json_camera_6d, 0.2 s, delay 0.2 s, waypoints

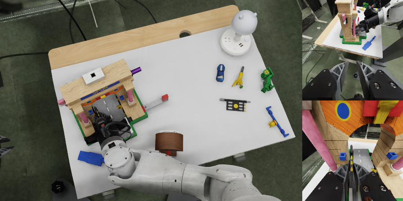R -178 55 1172, -39 -56 73, 89 -42 15, 6. L -432 134 1019, 54 -4 84, 48 83 -28, 21. Camera 1230, 0 -32 -95
{"right": {"position": [-0.178, 0.055, 1.172], "rotation": [-0.230, -0.713, -0.662, 0.894, -0.424, 0.147], "gripper": 0.006}, "left": {"position": [-0.432, 0.134, 1.019], "rotation": [0.685, -0.558, -0.469, 0.485, 0.829, -0.279], "gripper": 0.021}}

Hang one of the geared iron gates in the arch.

{"right": {"position": [-0.178, 0.057, 1.175], "rotation": [-0.229, -0.713, -0.663, 0.894, -0.424, 0.147], "gripper": 0.000}, "left": {"position": [-0.432, 0.134, 1.019], "rotation": [0.686, -0.557, -0.469, 0.484, 0.830, -0.278], "gripper": 0.022}}
